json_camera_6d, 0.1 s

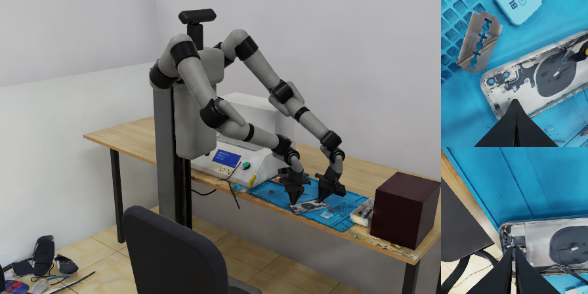R 270 205 1750, -3 94 34, 95 -8 30, 3. L 380 204 1799, -39 88 26, -91 -31 -29, 0. Base. Camera 822, 0 -94 -34
{"right": {"position": [0.270, 0.205, 1.750], "rotation": [-0.309, -0.334, 0.890, 0.951, -0.082, 0.299], "gripper": 0.003}, "left": {"position": [0.380, 0.204, 1.799], "rotation": [0.172, 0.345, -0.923, -0.905, -0.314, -0.286], "gripper": 0.000}, "base": [0.000, 0.000, 0.000]}

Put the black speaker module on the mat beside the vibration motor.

{"right": {"position": [0.269, 0.218, 1.739], "rotation": [-0.379, -0.329, 0.865, 0.925, -0.098, 0.367], "gripper": 0.003}, "left": {"position": [0.377, 0.208, 1.804], "rotation": [0.168, 0.354, -0.920, -0.907, -0.311, -0.285], "gripper": 0.000}, "base": [0.000, 0.000, 0.000]}
